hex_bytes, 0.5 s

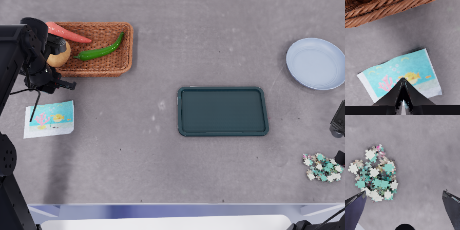R 449 733 258, -1 99 17, 53 -14 84, 88. L -326 751 413, -7 100 6, 96 8 -28, 0. Camera 848, 1 91 41, 100 -1 0

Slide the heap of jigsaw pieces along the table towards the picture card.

7327AA8C48CE7CD4480005907677DF75D73F47BFFF
